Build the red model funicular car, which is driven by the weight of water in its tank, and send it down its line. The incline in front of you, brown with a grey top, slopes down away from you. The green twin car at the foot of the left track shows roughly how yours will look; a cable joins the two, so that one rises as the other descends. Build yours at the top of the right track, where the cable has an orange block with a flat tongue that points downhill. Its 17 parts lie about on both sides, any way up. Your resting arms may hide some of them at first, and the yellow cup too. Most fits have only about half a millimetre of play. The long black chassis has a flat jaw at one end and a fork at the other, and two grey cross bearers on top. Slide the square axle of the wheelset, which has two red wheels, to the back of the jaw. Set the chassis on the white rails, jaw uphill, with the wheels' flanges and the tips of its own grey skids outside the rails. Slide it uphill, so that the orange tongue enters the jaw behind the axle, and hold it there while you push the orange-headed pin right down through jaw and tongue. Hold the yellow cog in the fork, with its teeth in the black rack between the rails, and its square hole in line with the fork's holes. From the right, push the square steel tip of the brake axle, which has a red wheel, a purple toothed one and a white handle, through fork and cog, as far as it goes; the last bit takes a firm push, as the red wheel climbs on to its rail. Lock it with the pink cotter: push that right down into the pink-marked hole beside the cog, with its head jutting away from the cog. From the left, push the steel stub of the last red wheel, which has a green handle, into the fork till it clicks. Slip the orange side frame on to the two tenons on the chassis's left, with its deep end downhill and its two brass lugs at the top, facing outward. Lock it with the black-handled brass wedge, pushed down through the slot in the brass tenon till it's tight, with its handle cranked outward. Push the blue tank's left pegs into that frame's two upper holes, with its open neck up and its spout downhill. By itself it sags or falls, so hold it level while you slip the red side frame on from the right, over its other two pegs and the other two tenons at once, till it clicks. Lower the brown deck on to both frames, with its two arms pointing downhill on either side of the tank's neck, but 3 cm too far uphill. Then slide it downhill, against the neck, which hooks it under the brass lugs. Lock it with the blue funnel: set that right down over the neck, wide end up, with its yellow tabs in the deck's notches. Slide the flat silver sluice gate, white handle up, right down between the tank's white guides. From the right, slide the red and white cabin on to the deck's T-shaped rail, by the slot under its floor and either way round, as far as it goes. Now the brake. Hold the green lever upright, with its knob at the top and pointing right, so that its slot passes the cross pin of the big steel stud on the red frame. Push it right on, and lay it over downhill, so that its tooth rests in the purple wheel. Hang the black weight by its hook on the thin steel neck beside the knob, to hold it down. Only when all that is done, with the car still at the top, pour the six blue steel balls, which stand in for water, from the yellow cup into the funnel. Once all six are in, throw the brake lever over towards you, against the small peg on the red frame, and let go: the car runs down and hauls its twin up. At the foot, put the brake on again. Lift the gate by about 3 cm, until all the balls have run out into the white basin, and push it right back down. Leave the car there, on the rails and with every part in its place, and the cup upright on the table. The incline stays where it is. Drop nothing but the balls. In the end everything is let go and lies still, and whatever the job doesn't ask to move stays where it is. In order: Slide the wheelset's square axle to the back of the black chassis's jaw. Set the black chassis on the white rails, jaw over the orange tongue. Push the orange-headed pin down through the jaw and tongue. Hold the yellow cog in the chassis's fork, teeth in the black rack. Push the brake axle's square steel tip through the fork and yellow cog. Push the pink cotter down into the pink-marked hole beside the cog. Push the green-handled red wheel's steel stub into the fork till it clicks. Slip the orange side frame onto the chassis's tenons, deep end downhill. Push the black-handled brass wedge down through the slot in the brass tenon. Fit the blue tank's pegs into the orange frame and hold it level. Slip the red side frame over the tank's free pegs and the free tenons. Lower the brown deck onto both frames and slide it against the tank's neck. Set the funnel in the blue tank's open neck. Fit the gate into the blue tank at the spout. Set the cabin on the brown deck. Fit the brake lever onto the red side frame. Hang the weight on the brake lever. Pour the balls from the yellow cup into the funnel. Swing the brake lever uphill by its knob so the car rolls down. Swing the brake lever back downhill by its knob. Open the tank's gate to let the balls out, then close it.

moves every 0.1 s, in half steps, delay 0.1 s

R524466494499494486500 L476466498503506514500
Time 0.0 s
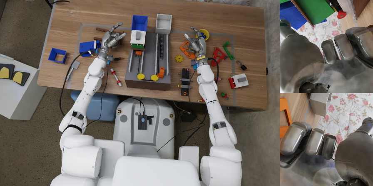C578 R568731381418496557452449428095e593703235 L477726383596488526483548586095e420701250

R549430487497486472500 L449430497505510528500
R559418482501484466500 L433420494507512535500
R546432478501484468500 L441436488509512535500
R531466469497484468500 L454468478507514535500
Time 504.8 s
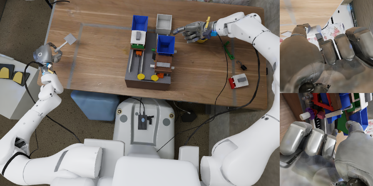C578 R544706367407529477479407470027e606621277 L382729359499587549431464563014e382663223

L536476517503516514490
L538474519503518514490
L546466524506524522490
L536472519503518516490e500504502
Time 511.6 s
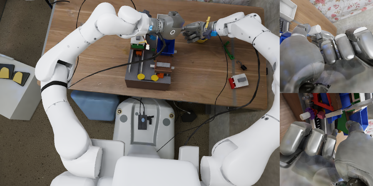C578 R544706367407529477479407470027e606621277 L532674361512551585599496488014e421650297

hold
hold
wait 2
L500498502500502502490
L500498502502504504490
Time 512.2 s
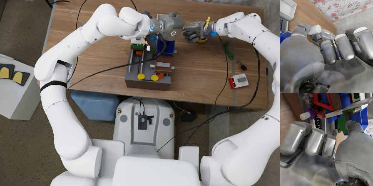C578 R544706367407529477479407470027e606621277 L532674360512551585599497488014e421649297

hold
L504498498
hold
hold
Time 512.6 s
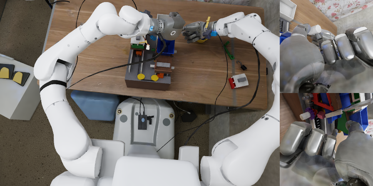C578 R544706367407529477479407470027e606621277 L532674361513550585599498486014e421648297

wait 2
L500506498500502502490
L502510498
L502512498
L502512496498500502490
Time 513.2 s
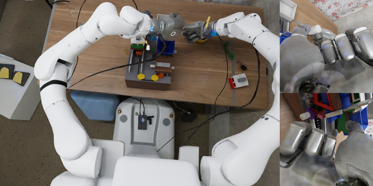C578 R544706367407529477479407470027e606621277 L532675360513550585599499486014e422648297

L502512496
L502514496
L500512496
L500510496
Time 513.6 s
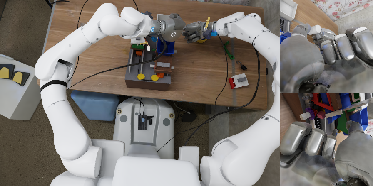C578 R544706367407529477479407470027e606621277 L533676360513551585599499486014e422649297

L500508496
L500508496
L500508496
L500506496
L500504496
